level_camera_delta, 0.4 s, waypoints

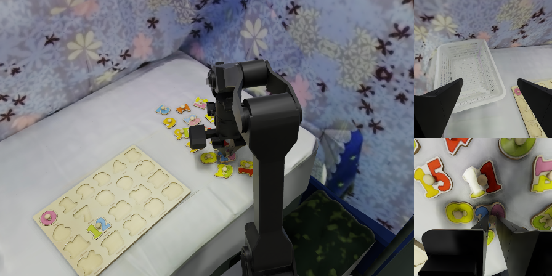R 35 677 554, 0 100 0, 99 0 11, 8. L -485 409 236, -45 64 62, 80 -1 60, 86. Camera 698, -2 74 67, 100 3 0

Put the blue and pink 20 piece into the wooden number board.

R500471501500500500492 L500500500
